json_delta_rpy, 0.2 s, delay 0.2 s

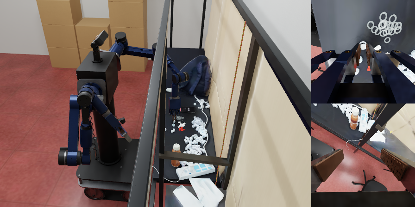R 237 -507 311, 55 0 -84, 47 -82 31, 75. L 460 45 30, 2 -7 -100, 96 27 0, 12. Camera 491 -1559 1264, -9 82 -56, 99 10 0

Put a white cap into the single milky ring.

{"left": {"grip": 0.26}}
